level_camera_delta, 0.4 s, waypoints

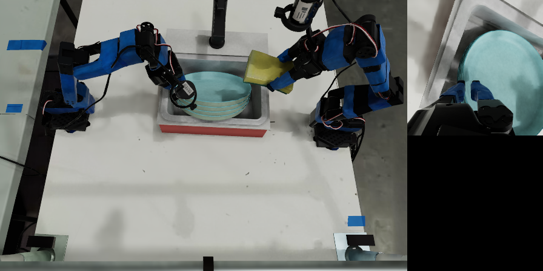R 147 446 293, -62 77 15, 24 0 97, 43. L -47 545 320, 26 97 1, 90 -25 35, 12. Camera 669, 1 94 34, 100 -1 0

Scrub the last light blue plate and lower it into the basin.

R500520540499519495498 L492490498500500499501
